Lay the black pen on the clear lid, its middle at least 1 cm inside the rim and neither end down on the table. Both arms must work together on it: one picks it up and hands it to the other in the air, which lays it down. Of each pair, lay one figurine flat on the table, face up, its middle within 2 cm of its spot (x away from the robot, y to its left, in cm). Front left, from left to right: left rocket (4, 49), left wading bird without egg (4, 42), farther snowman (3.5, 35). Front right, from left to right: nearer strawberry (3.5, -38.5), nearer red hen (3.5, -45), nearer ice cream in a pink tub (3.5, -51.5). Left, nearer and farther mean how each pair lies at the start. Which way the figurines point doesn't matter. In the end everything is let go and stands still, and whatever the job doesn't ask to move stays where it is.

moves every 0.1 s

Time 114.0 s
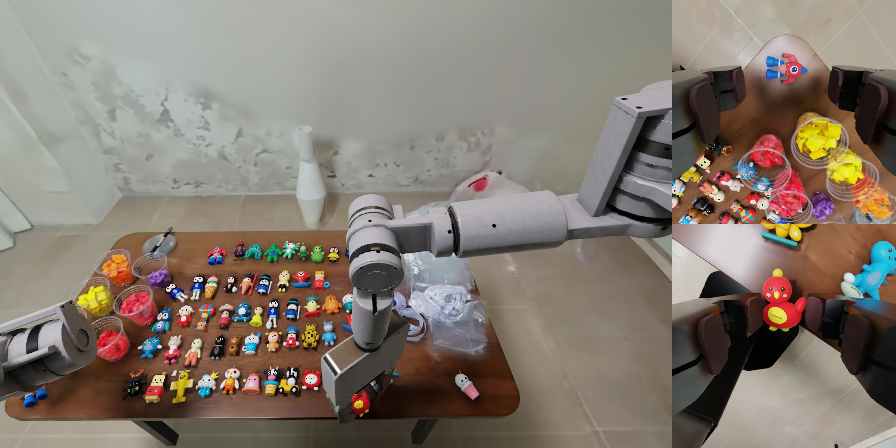C543 R512686311500600500584500554050e590557324 L324665324493599493430500572100e373618299 E500543

R499487501e503499500
R499497500
hold
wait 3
R502501500500502500500e501497500
R509503500500506500500e505489500
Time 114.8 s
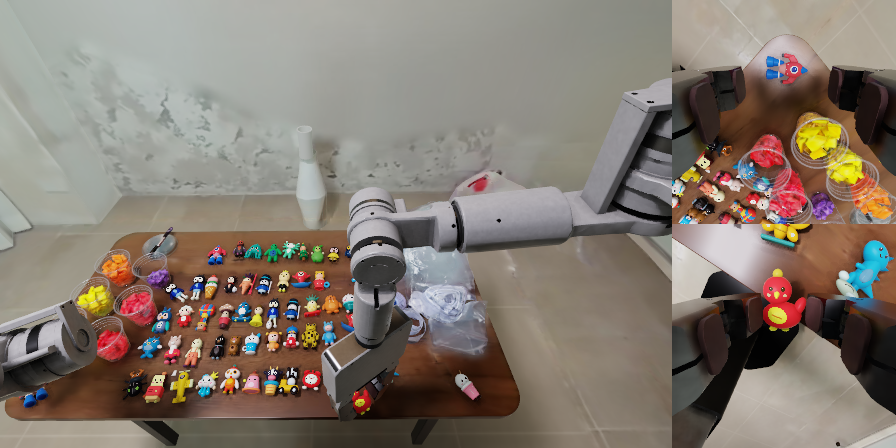C543 R513684311500600499585500552050e591554324 L324665324493599493430500572100e373618299 E500543

R520506500500512499500e510478500
R532509500499518498500e513468499
R542510501499524498500e517460497
R551508505500530498500e520453493
R555505507500534498500e520451490
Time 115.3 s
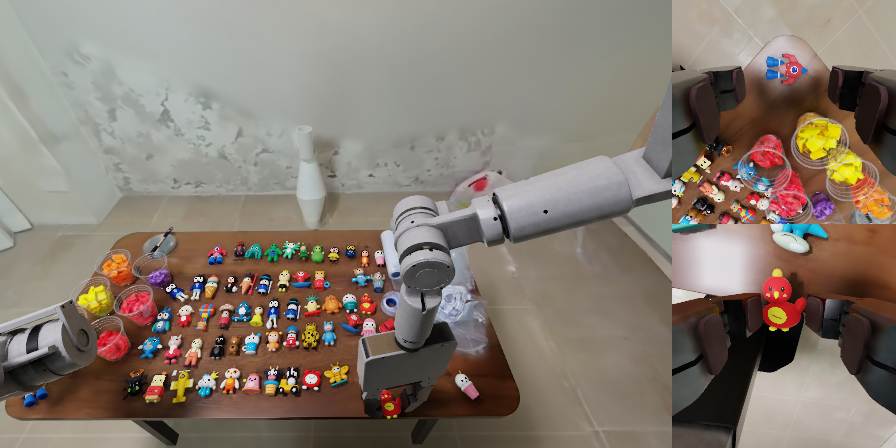C543 R532689310501600497600499509050e599536322 L324665324493599493430500572100e373618299 E500543

R557501513500536498500e519451486
R555497517501538498500e518453484
R549494519502537499500e515460483
R542493520503532500500e514465483
R532493518503525500500e510474486
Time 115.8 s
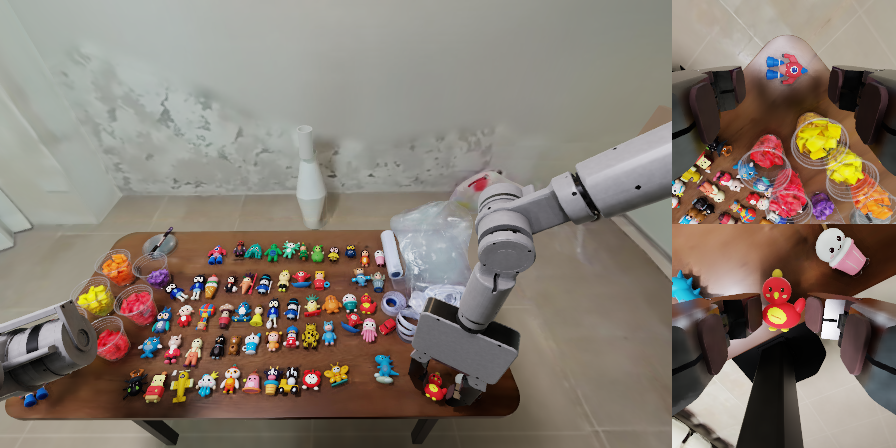C543 R556687318500600499584499446050e608515314 L324665324493599493430500572100e373618299 E500543

R519495511502515500500e505485491
R508498504501505500500e502495497
R502500501
hold
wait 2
R502506500
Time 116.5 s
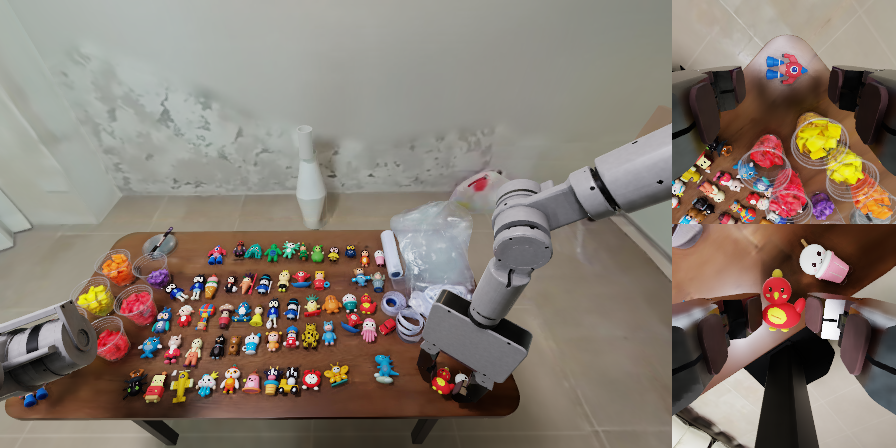C543 R559686320500600500579500438050e609512312 L324665324493599493430500572100e373618299 E500543

R504512500
R504512500
R502512499
R501513500
R500510499
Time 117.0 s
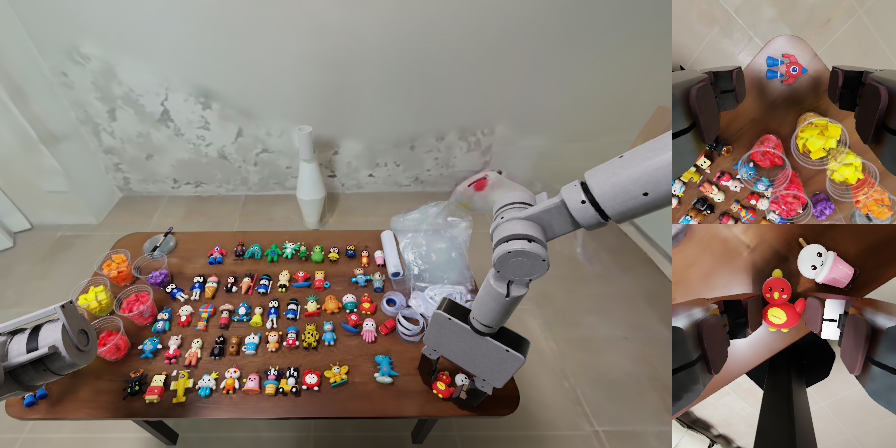C543 R561692320500600500579500438050e608515315 L324665324493599493430500572100e373618299 E500543

R500507499
R500507500
R500505500
R500503500
R500502500500500500514
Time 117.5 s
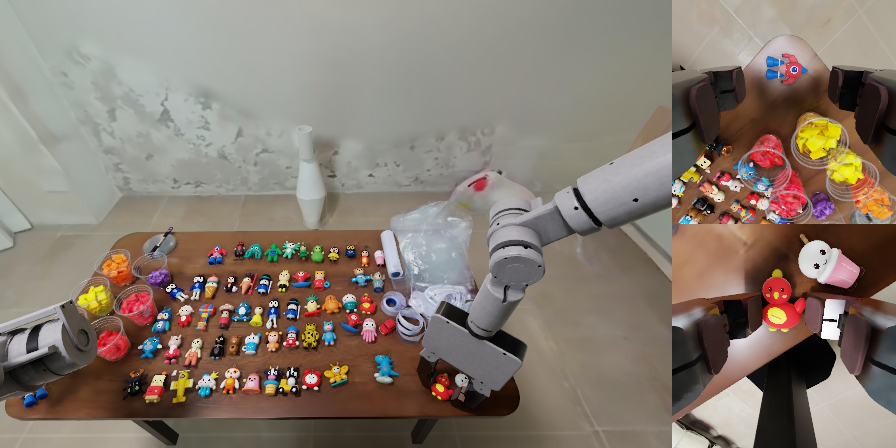C543 R560695320500600500579500438055e607517316 L324665324493599493430500572100e373618299 E500543

R500501500500500500514
R500500500500500500517
R500500500500500500518
hold
R500499500
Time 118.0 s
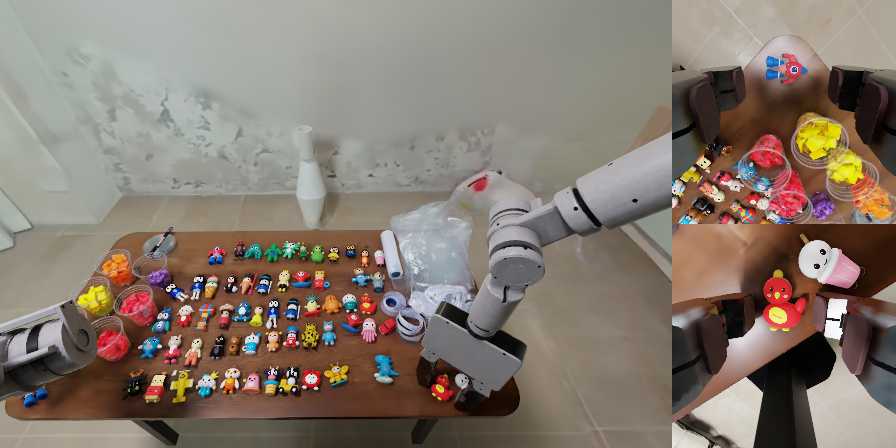C543 R560695320500600500579500438073e607517315 L324665324493599493430500572100e373618299 E500543

R500495500
R500492500
R500483500
R500475500
R499480502500500500531
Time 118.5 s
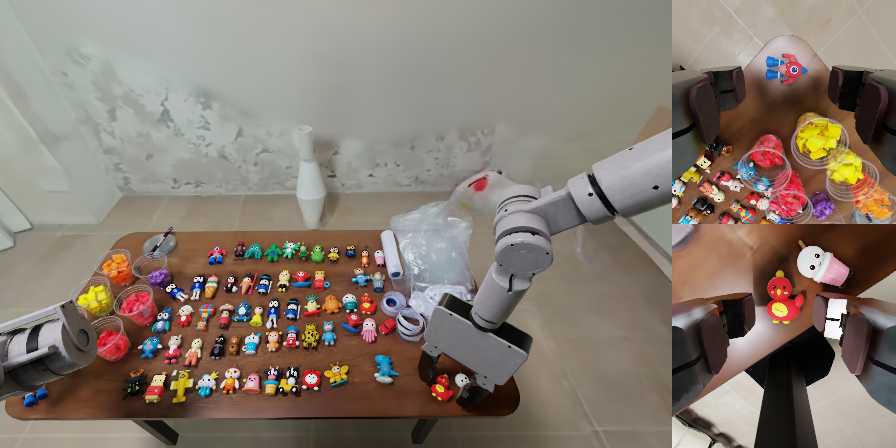C543 R560688320500600500579500438084e609512313 L324665324493599493430500572100e373618299 E500543

R499487502500500500531
R500489500500500500509
R500489500
R500494500
hold
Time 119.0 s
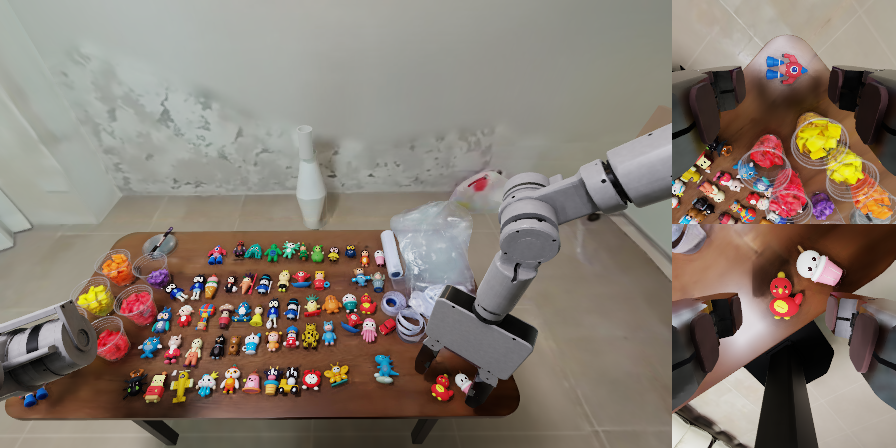C543 R560683320500600500579500438101e611510311 L324665324493599493430500572100e373618299 E500543

hold
hold
R497500502500499500500e500501500
R490500507501495501500e498504503
R481500512502489501500e496508505
R471499518503485501500e494514508
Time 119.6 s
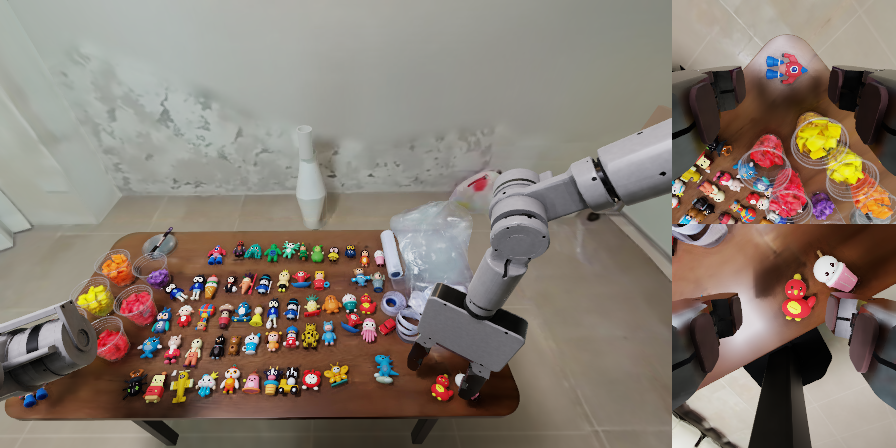C543 R555682324499600502585502448101e610512312 L324665324493599493430500572100e373618299 E500543

R461499523504481502500e492518511
R453497529505478503500e490522512
R447494532506477503500e489526513
R442492536507477502500e486529513
R439489538508477502500e484533513
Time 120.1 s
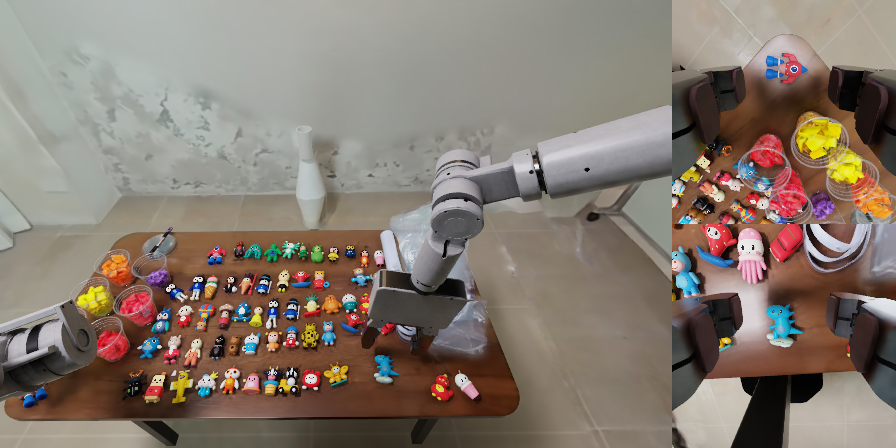C543 R528679343493599513599509490101e604525319 L324665324493599493430500572100e373618299 E500543

R439486540508477502500e485534512
R442484540508479501500e483536510
R450484540507482500500e483537508
R458485537506484500500e483537507
R468489534504487499500e483536505
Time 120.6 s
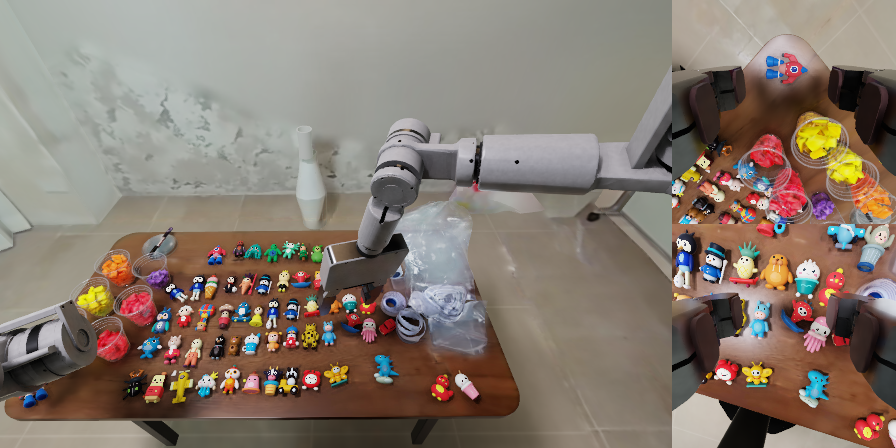C543 R503671365487596523596506528101e595544323 L324665324493599493430500572100e373618299 E500543

R481494529501489497500e482536502
R490499524499491496500e482535501
R499507515497493496500e483533499
R507513507495494495500e485531498
R512516499493494495500e485528497
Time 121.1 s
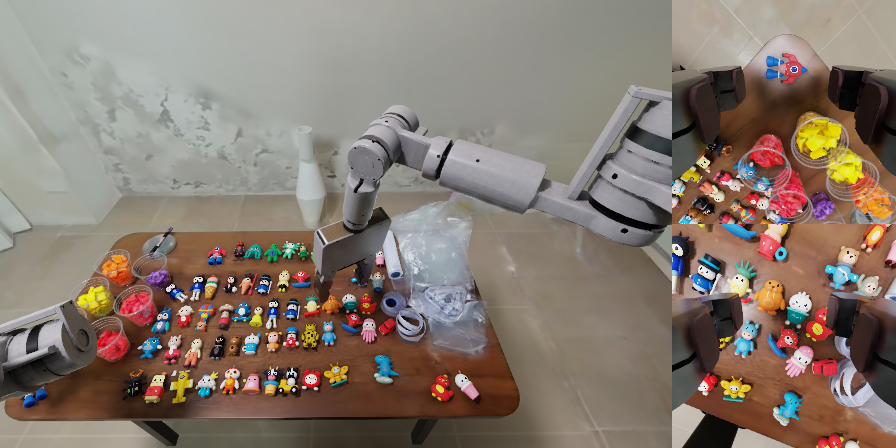C543 R503673376493598518590499544101e586561324 L324665324493599493430500572100e373618299 E500543

R514519491491495496500e487526496
R516520486491496496500e489522496
R515519483491497496500e490518496
R512516483492497497500e491514496
R508512485494498499500e496510498
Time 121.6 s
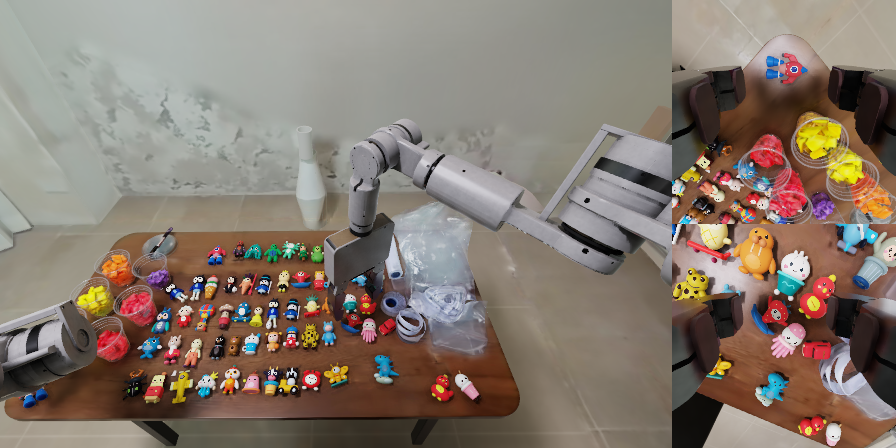C543 R511682369499600502586500551101e581571322 L324665324493599493430500572100e373618299 E500543

R505507491497499499500e498506499
R502502497e498502499
hold
hold
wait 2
R499501500500500500460
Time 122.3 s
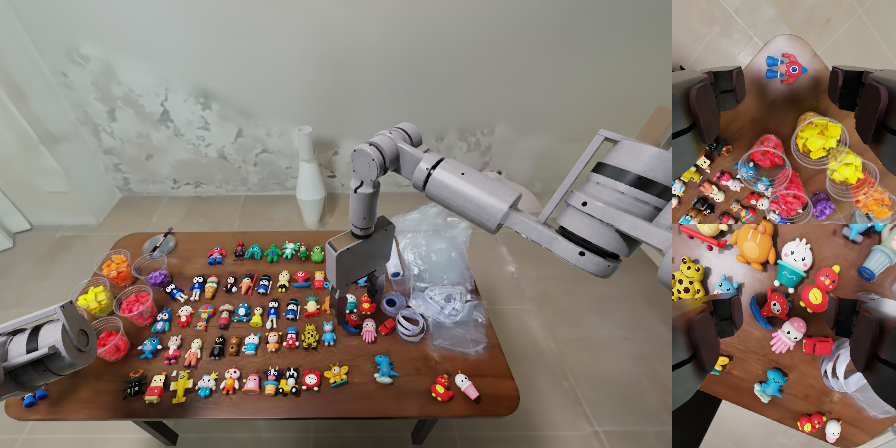C543 R512683368500600501586499552082e580572321 L324665324493599493430500572100e373618299 E500543

R499502499500500500460
R498501499500500500477
R499501499499501500482
R498502499499501501514
R498502499
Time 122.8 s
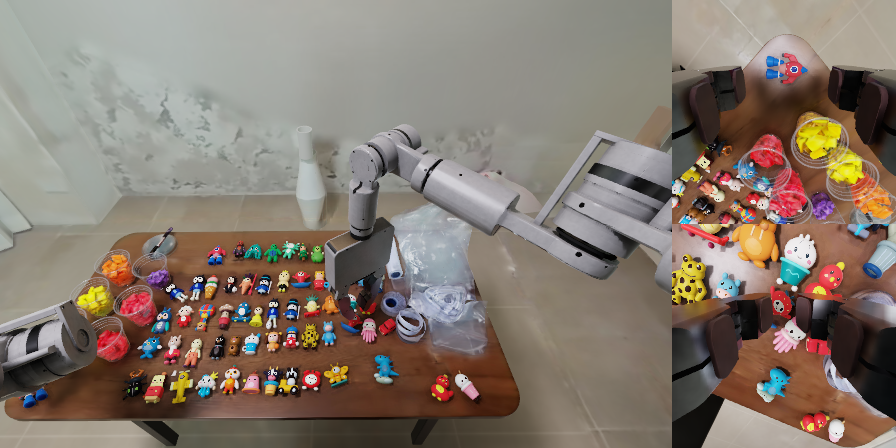C543 R512684367500600499586500551035e580573321 L324665324493599493430500572100e373618299 E500543

R499502499
hold
R499502500
R500502500
R500502500
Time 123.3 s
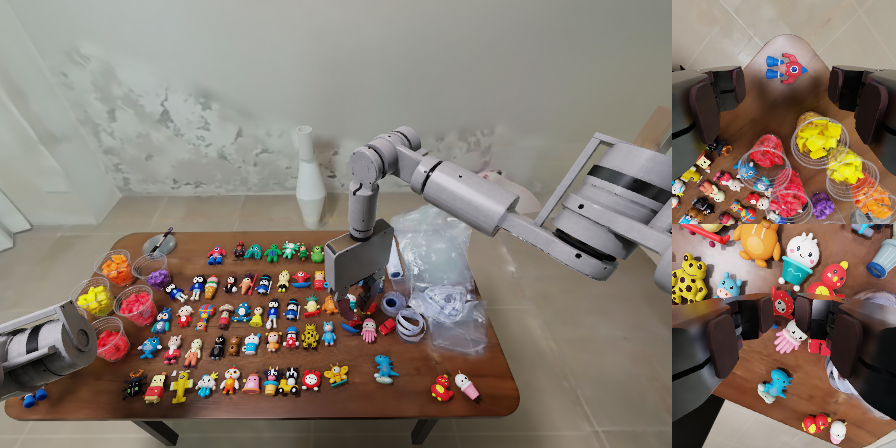C543 R511685366500600499586501551036e580573321 L324665324493599493430500572100e373618299 E500543

R500503500500500500505
R500503500
R500503500
R500502500
R500502500
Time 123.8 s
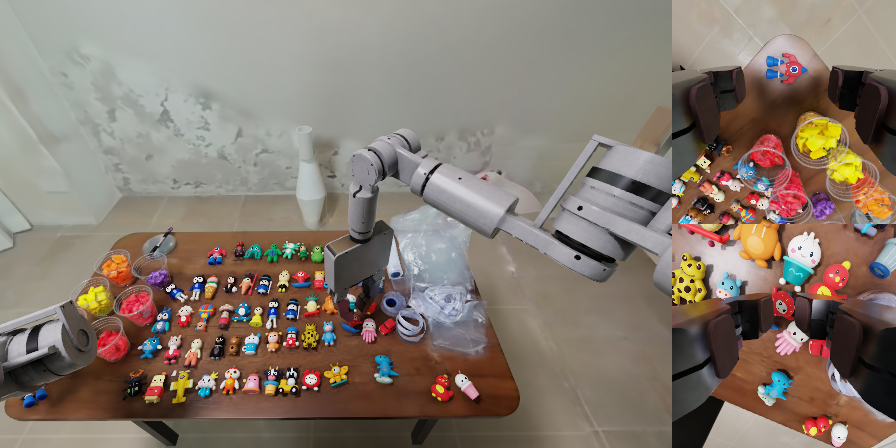C543 R511686366499600499586501551036e580574321 L324665324493599493430500572100e373618299 E500543

R500503500500500500505
R500503500
R500503500
R500502500
R500502500500500500505
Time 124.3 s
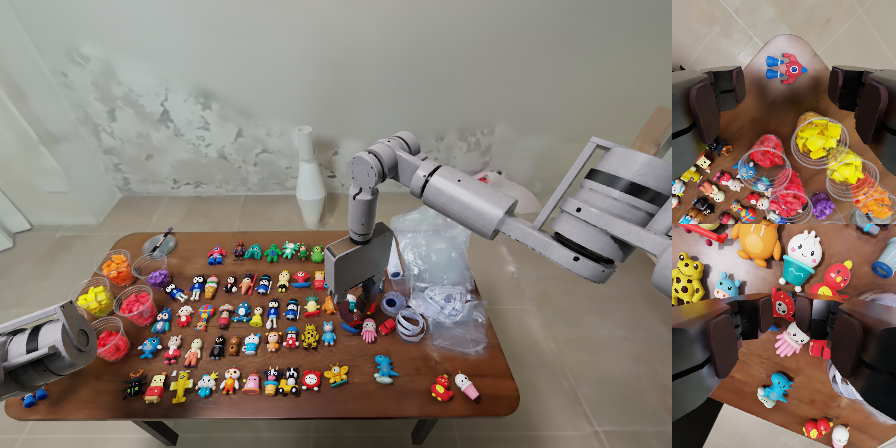C543 R511687366499600499586501551037e580575321 L324665324493599493430500572100e373618299 E500543

R500503501500500500505
R500503501e499507499
R500503500e500507499
R499503498
R500502500500500500506
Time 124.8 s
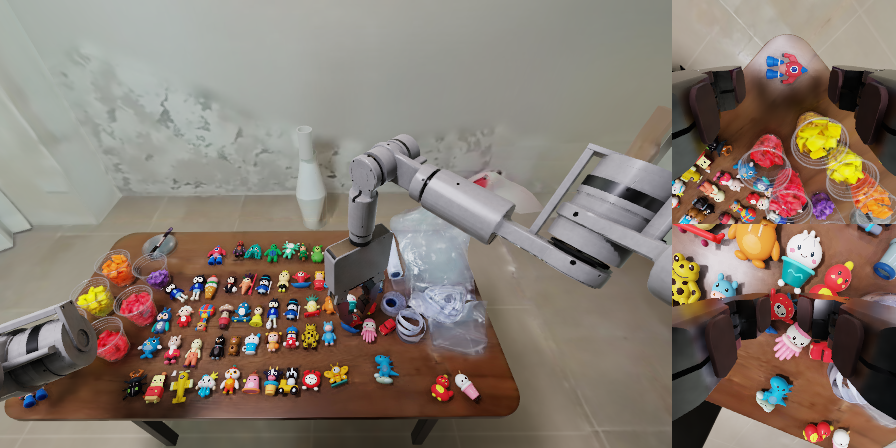C543 R511689367499600500586501551040e579576320 L324665324493599493430500572100e373618299 E500543

R500502500
R500503500
R500503500
R500502500500500500505
R500502500
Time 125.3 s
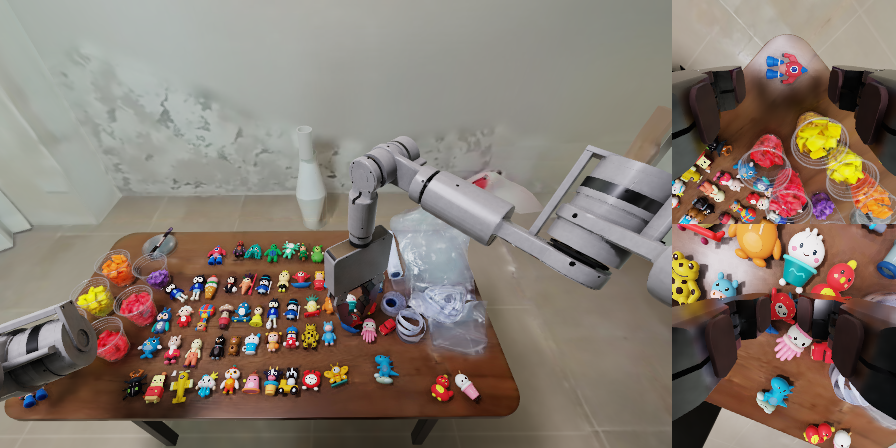C543 R511690366499600499586501551038e579577320 L324665324493599493430500572100e373618299 E500543

hold
R500502500
R500502500500500500506
hold
R500502500
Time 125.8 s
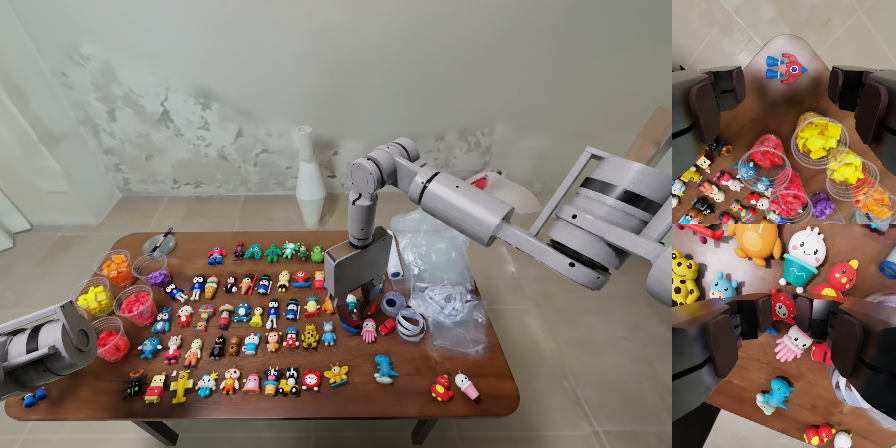C543 R511690366499600499586501551036e579577320 L324665324493599493430500572100e373618299 E500543

hold
R500501500
R500502500
hold
R500502501
R502504499e500505499
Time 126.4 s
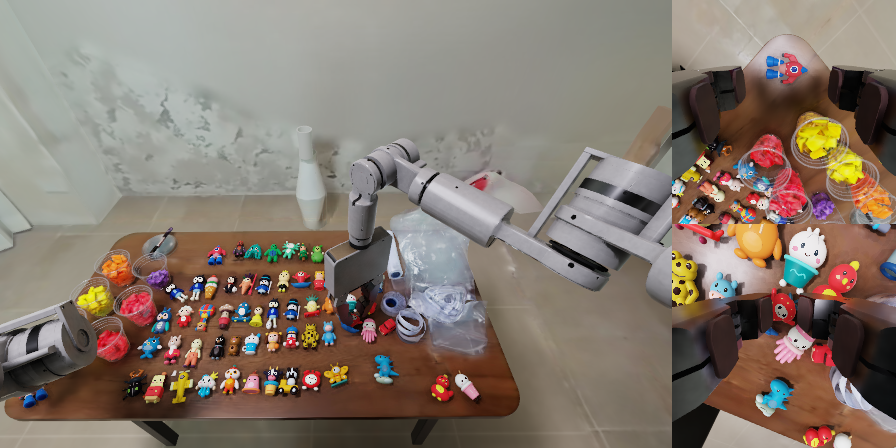C543 R511691366499600499586501552037e579577320 L324665324493599493430500572100e373618299 E500543

hold
R500501500
R500502500
R500500500
R500500500
R500500500
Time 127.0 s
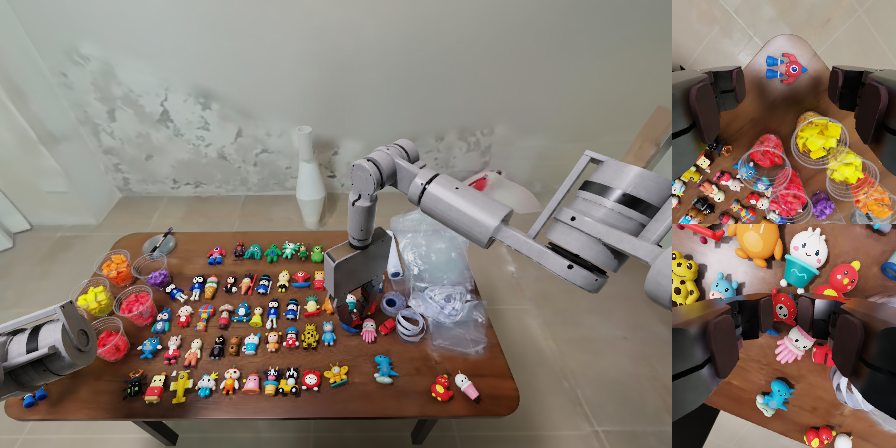C543 R511691366499600499586501552037e579578320 L324665324493599493430500572100e373618299 E500543

R500499500
R501498500
R501498499
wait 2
R500501500
R500501501
R500502500
R500502500
R500502500
R500502500
R498501495500494500500
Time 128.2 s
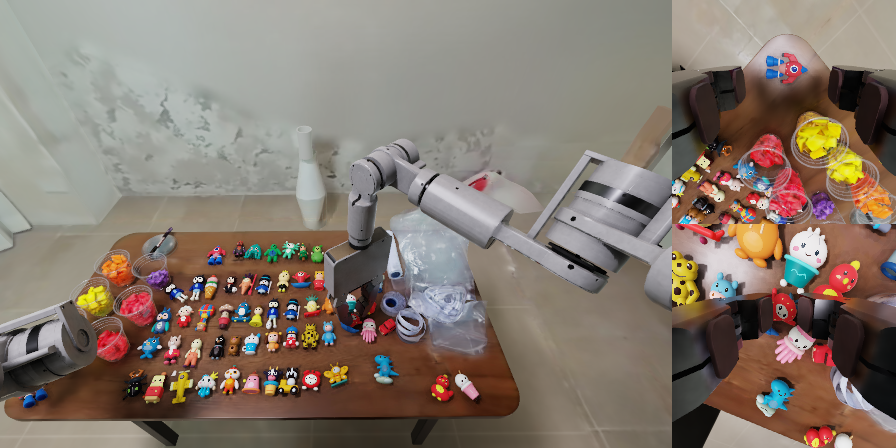C543 R510691366499600500585501553037e579578320 L324665324493599493430500572100e373618299 E500543

R495500489500489500500
R497501492500492500500
R497501492500492500500
R496501489500489500500
R497500492500492500500
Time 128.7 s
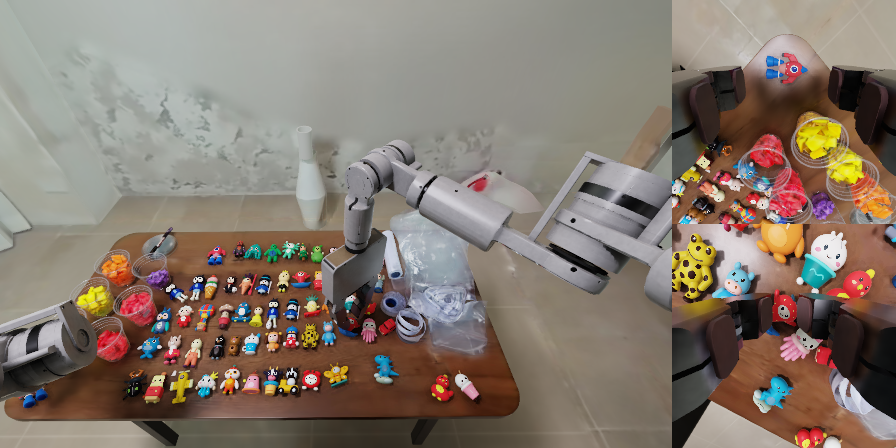C543 R508690363499600500577501564039e580579320 L324665324493599493430500572100e373618299 E500543

R496508481500484499500e501510498
R495505484500486499500
R497501491500493500500
R498501492500493500500
R497508481499488499500e500507498
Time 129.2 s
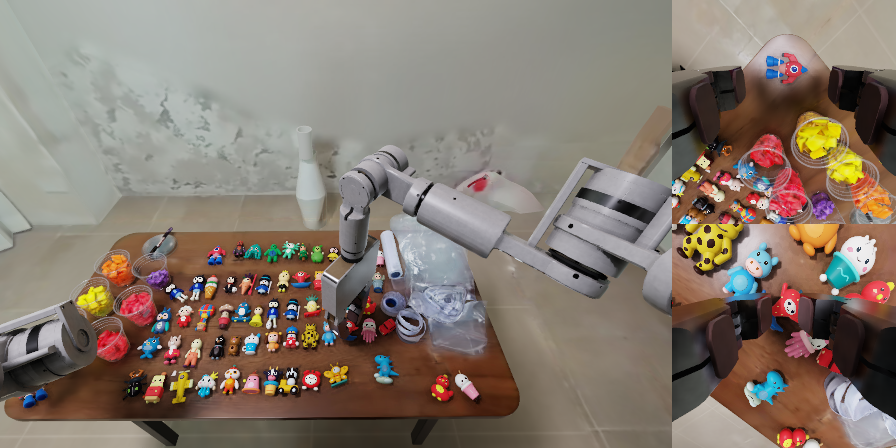C543 R506690358499600501564500577038e580581320 L324665324493599493430500572100e373618299 E500543

R496503488500491500500
R498509483499489499500e498507497
R499503494
R500499499500500499507
R500494500500500500508
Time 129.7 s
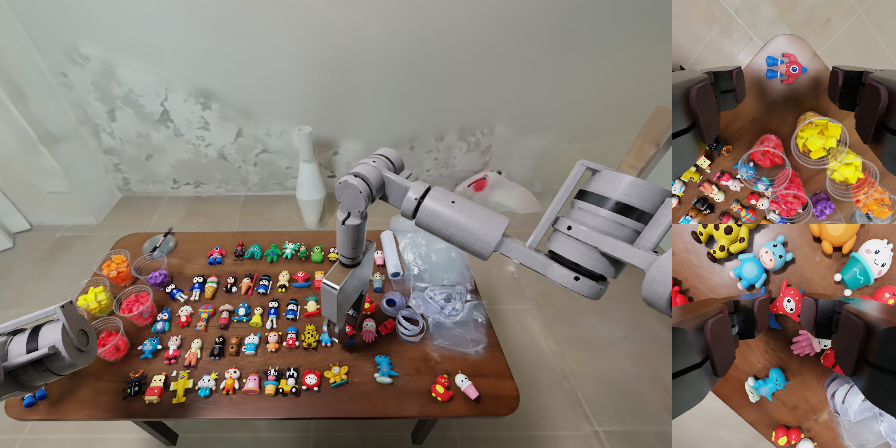C543 R506690355500600500557500582044e580581319 L324665324493599493430500572100e373618299 E500543

R500488500
R500483500
R499484501500500500540
R499489502500500500540
R499490501501500500531
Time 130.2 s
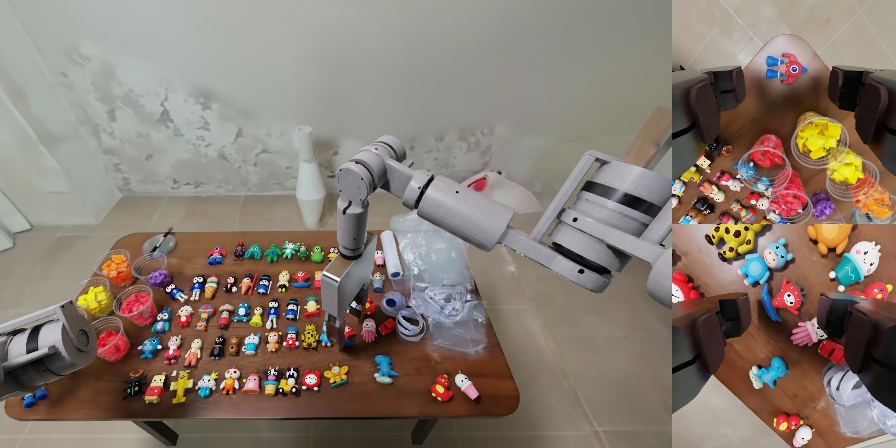C543 R506684354500600500557500582089e580578320 L324665324493599493430500572100e373618299 E500543

R500490500501500500520
R500494501500500500507
hold
hold
hold
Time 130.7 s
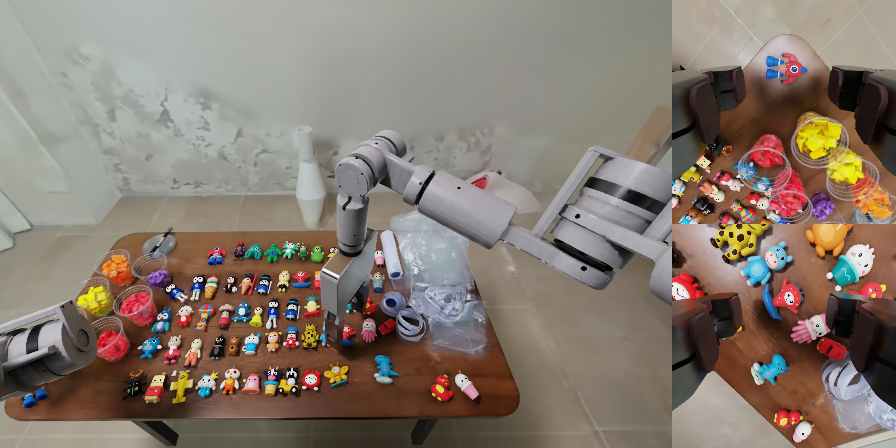C543 R506682354500600500557500582101e581577321 L324665324493599493430500572100e373618299 E500543

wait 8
R500501500500497500500e500499500
R500502500500490500500e500498500
R501504501500483500500e500496501
R501505502500480500500e499495501
R502505503500482499500e498495500
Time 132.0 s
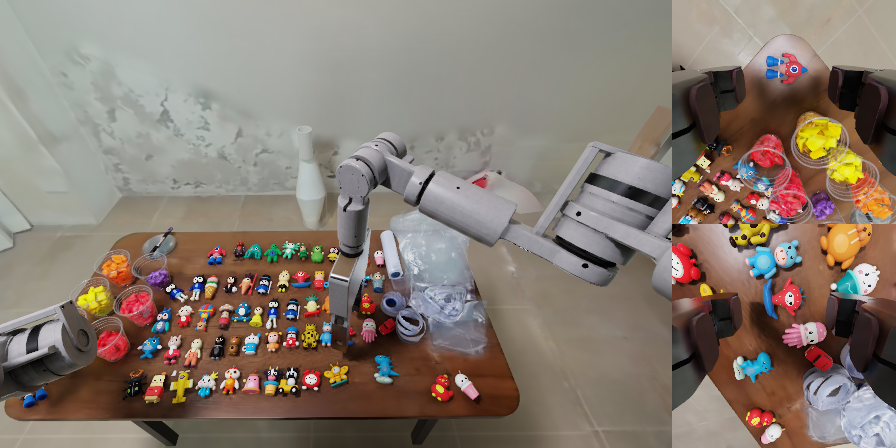C543 R506683355500600500533500594101e581576321 L324665324493599493430500572100e373618299 E500543

R501503502500488499500e498497500
R500501500500495500500e500499500
hold
hold
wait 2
R500501501500500500486
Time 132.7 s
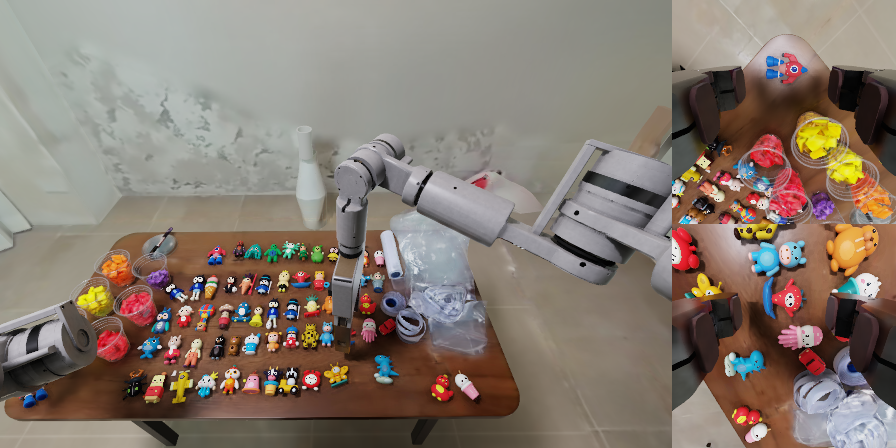C543 R506684355500600499526501597093e580575321 L324665324493599493430500572100e373618299 E500543

R500502501500501500486
R499502500
R499502500
R499502500
R498502500
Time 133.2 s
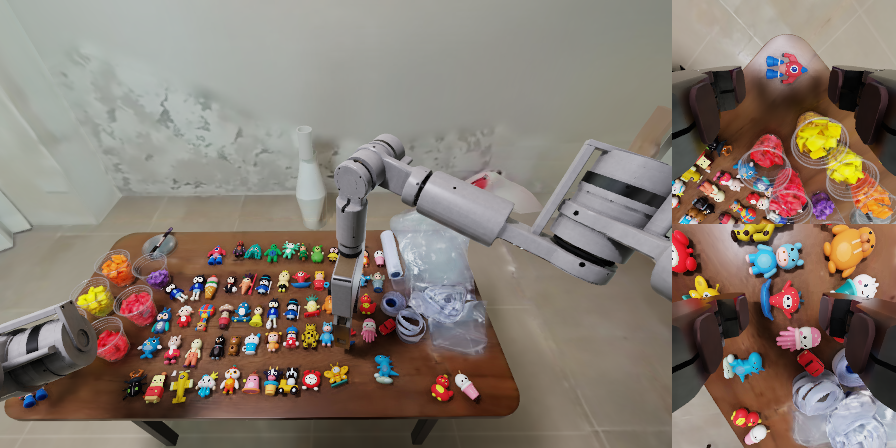C543 R506684355500600500527500596088e580575321 L324665324493599493430500572100e373618299 E500543

R499502500
R499502500
R499503501
R499502501
R499502500
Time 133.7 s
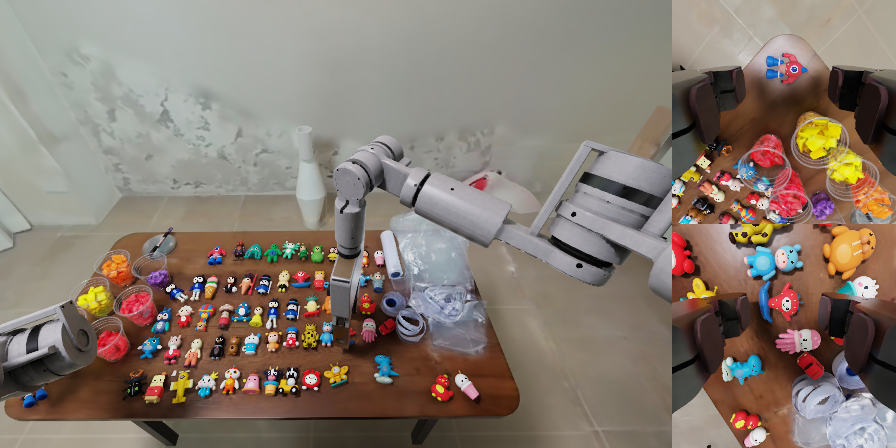C543 R505685356500600500527500596087e579575320 L324665324493599493430500572100e373618299 E500543

R499503500
R498503500
hold
R500502500
R500502500
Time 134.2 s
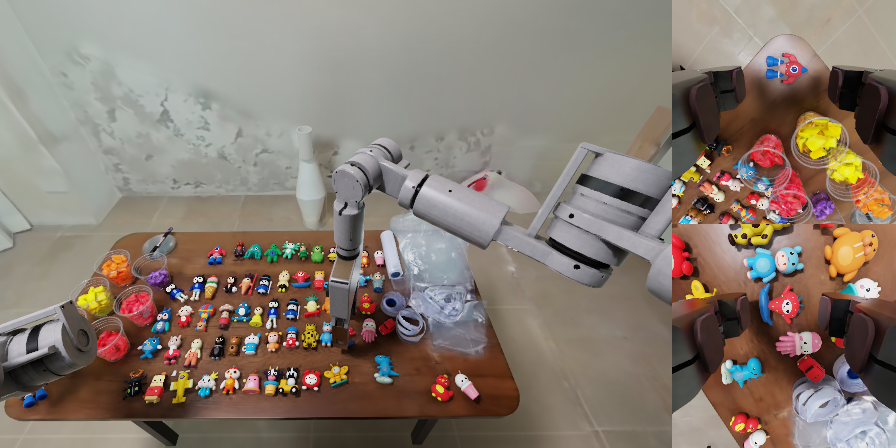C543 R505686356500600500527500596087e578576320 L324665324493599493430500572100e373618299 E500543

R500502500
R500503500
R500503500
R500502500
R500502500
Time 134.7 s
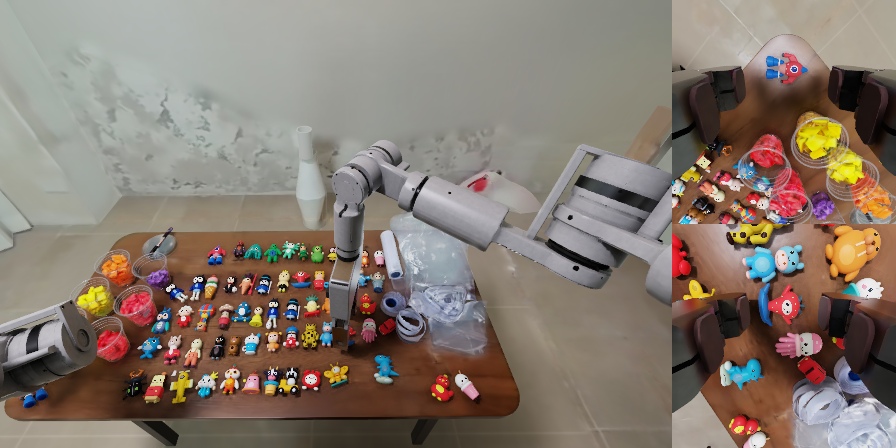C543 R505687356500600500527500596087e578576320 L324665324493599493430500572100e373618299 E500543

R500503500e500507499
R500503500e500507499
R498502499
R500502500
R500502500
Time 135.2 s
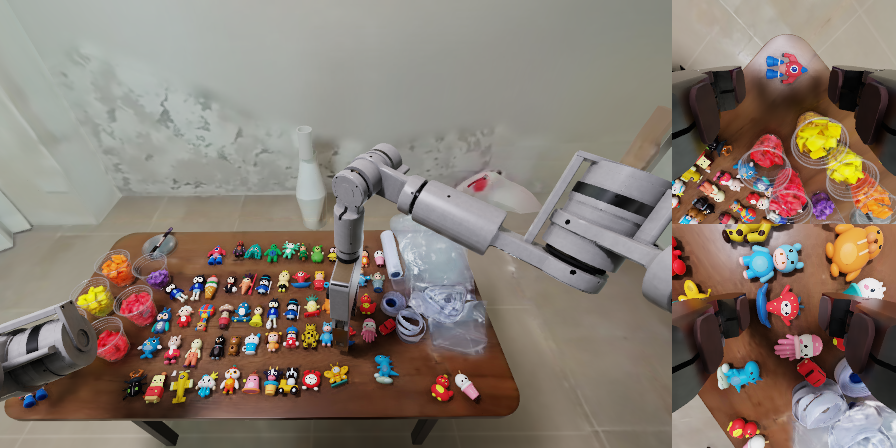C543 R505689356500600500527500596087e578578320 L324665324493599493430500572100e373618299 E500543

R500502500
R500502500
R500502499
R500503500
R500503500
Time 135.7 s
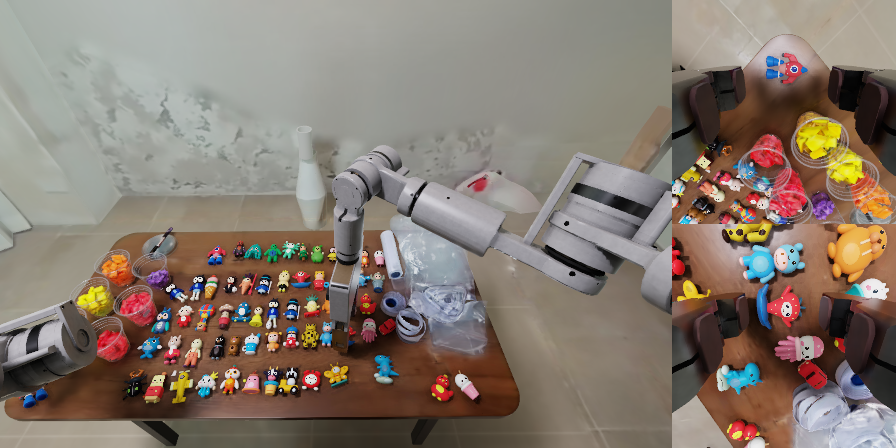C543 R505690356500600500527500596087e578579319 L324665324493599493430500572100e373618299 E500543

R500502500
R500502500
R500502500
R500502500
R500502500
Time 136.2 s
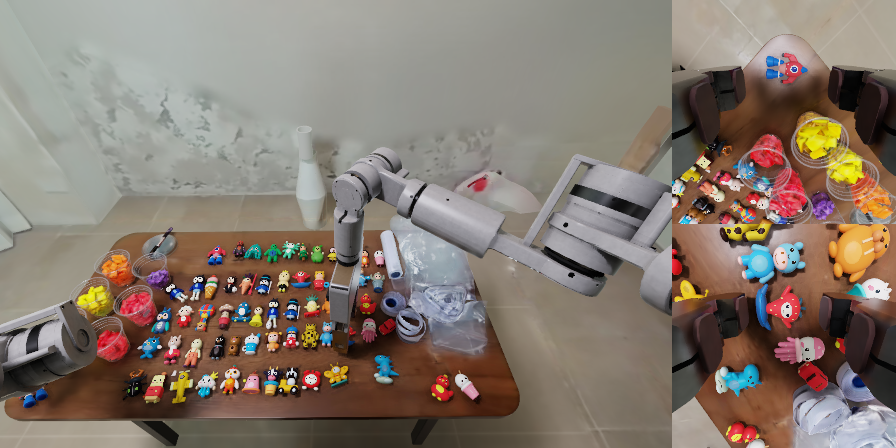C543 R505691356500600500527500596087e578579319 L324665324493599493430500572100e373618299 E500543

R500503500
R500503500
R500502499
R500502500
R500502500
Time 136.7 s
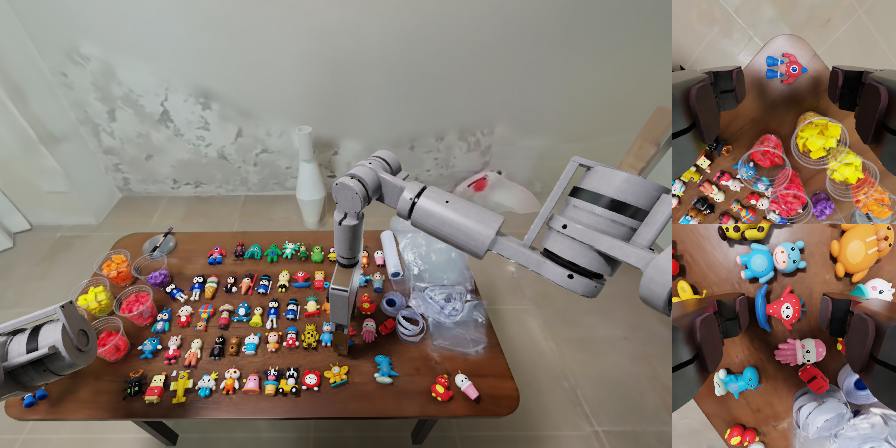C543 R505692356500600500527500596088e578580319 L324665324493599493430500572100e373618299 E500543

R500503500
R500503500
hold
R500502500
R500502500e500506498
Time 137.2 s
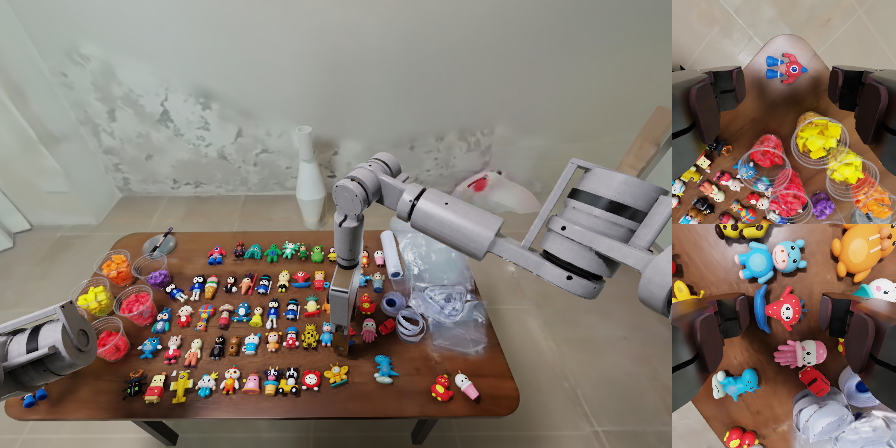C543 R505694356500600500527500596088e578581319 L324665324493599493430500572100e373618299 E500543

R500502500e500507498
R499502499
R500502499
hold
R500501500
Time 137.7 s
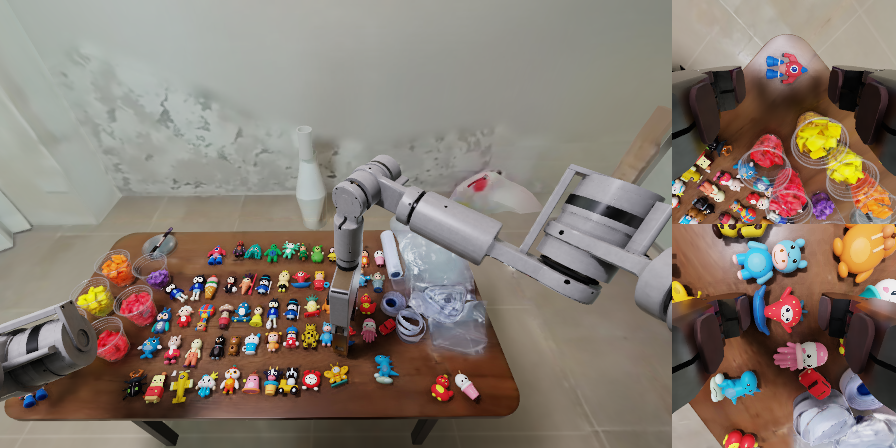C543 R505695356500600500527500596087e577582318 L324665324493599493430500572100e373618299 E500543

R499501500
R500501500
R500501500
R500501501
R500502500
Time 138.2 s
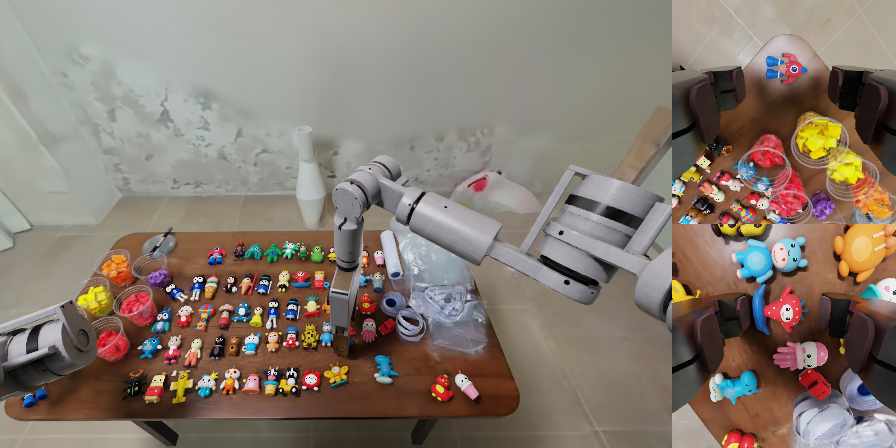C543 R505695356500600500527500596087e577583318 L324665324493599493430500572100e373618299 E500543

hold
R500502500
hold
hold
R500501501
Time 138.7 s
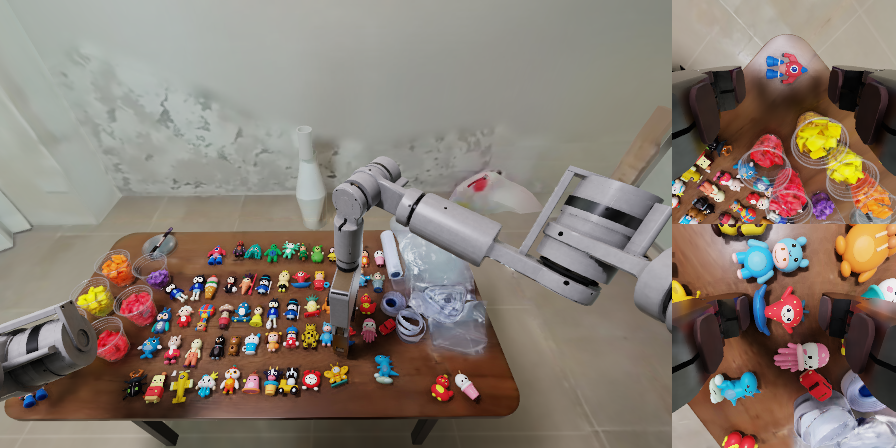C543 R505695356500600500527500596087e577583318 L324665324493599493430500572100e373618299 E500543

R500502501
hold
R500502500
R500501499
R500500499
hold
R500500500
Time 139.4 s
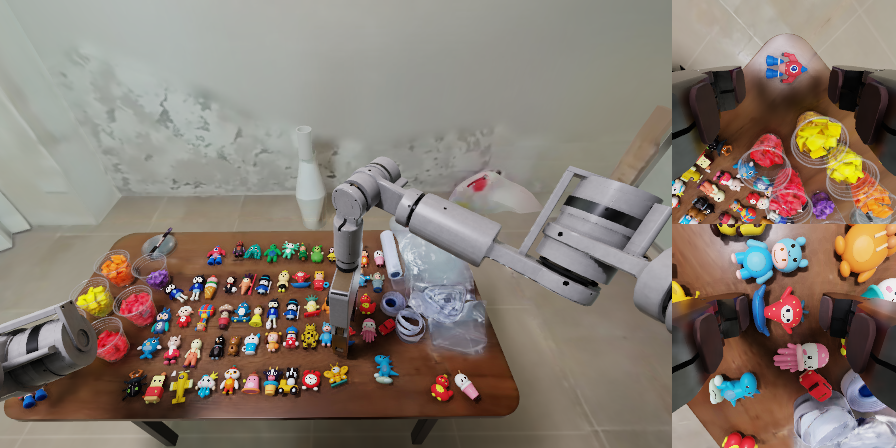C543 R505695356500600500527500596088e577583318 L324665324493599493430500572100e373618299 E500543

hold
R500500500
R501499500
R501498500
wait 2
R499500500500500500471
R498500500500500500471
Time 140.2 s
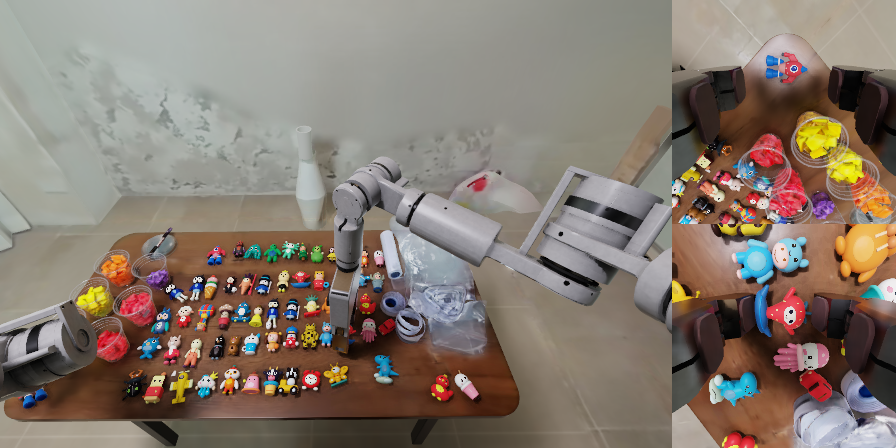C543 R505695356500600500527500596056e578583318 L324665324493599493430500572100e373618299 E500543

hold
R500500500500500500508
hold
hold
R500499500500500500506
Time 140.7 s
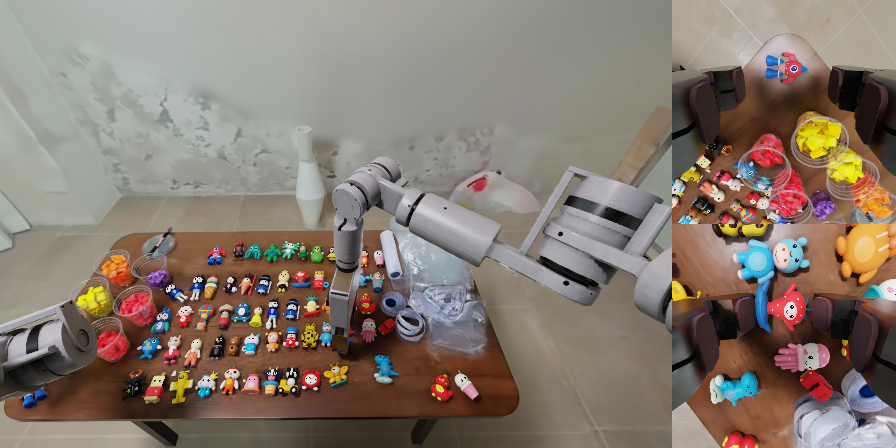C543 R505695356500600500527500596057e577583318 L324665324493599493430500572100e373618299 E500543

hold
hold
hold
R500496500
R500491500
R500484501
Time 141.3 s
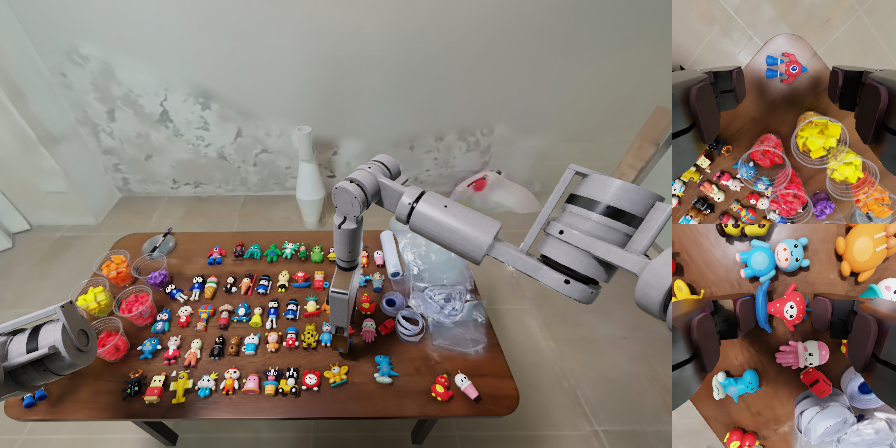C543 R505693355500600500526500596057e577582318 L324665324493599493430500572100e373618299 E500543

R499479501
R499478501
R500478500
R500487501
R500497501
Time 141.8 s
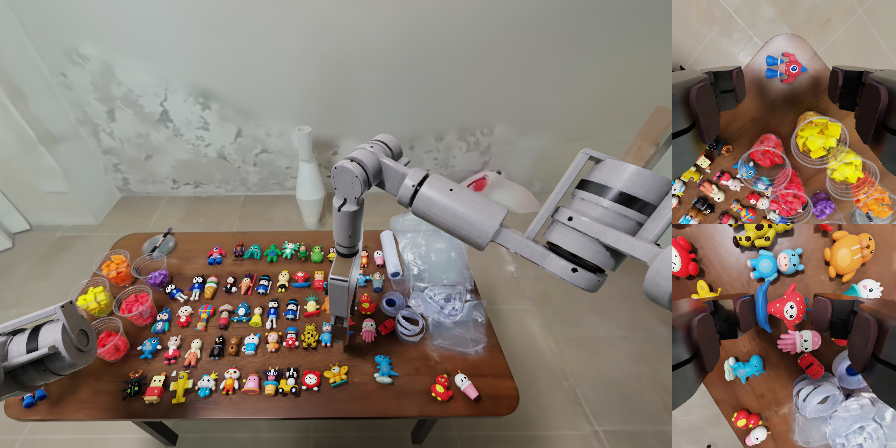C543 R505684355500600500526500596057e578577320 L324665324493599493430500572100e373618299 E500543

hold
hold
R501498502e503499501
R503495506503499501500e511497504
R507492509506497502500e524495507
R515492507507496502500e533491509
